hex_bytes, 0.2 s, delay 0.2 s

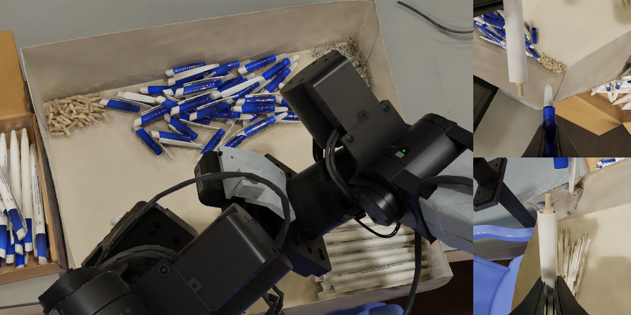R -15 718 124, -77 53 -35, -17 36 92, 8. L -91 658 134, -21 80 57, -67 31 -68, 9. Camera 856, 0 96 29, 100 0 0

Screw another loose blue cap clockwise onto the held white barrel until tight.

8037FC800800800800FFF7FD7F680080A8057F3FFF
